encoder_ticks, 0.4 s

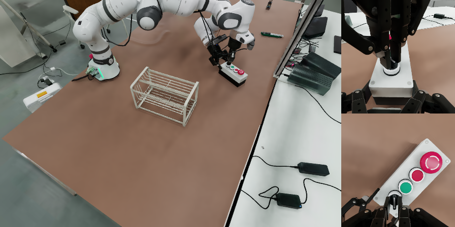R joints 22 63 12 -47 -11 109 14, 691 -145 97, 0 0 -100, 31 -95 0, 19. L joints -43 79 -9 -42 97 160 -99, 671 -137 47, 79 -36 -50, -41 -91 0, 72. Camera 855 -1143 844, -31 50 -81, 87 50 -2
2302,2764,2181,1508,1920,3285,2209,19,1558,2952,1942,1568,3147,3865,918,72

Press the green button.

2302,2751,2182,1512,1921,3271,2208,19,1558,2952,1942,1568,3147,3865,918,32
